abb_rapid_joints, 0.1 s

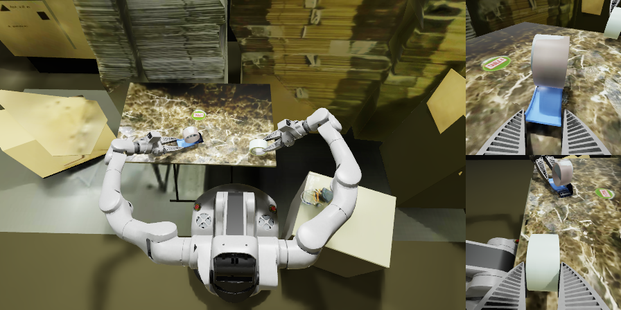R joints -3 -49 -92 -57 45 2 78, 592 -149 95, -2 71 -71, 100 2 -1, 51. L joints 39 62 53 -55 -44 -1 -66, 629 321 24, 43 -70 -56, -85 -53 0, 54. Camera -140 5 1311, 48 1 -88, 2 -100 0
T_ROB_R: MoveAbsJ [-2.8,-48.6,-91.8,-57.0,45.4,1.5,77.7], vmax, fine, tool0;
T_ROB_R: g_MoveTo 51.0;
T_ROB_L: MoveAbsJ [39.4,62.1,52.7,-55.3,-44.2,-1.0,-65.6], vmax, fine, tool0;
T_ROB_L: g_MoveTo 54.3;

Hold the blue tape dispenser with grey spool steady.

T_ROB_R: MoveAbsJ [-3.6,-48.1,-91.9,-55.9,45.4,2.5,77.6], vmax, fine, tool0;
T_ROB_R: g_MoveTo 33.5;
T_ROB_L: g_MoveTo 34.1;
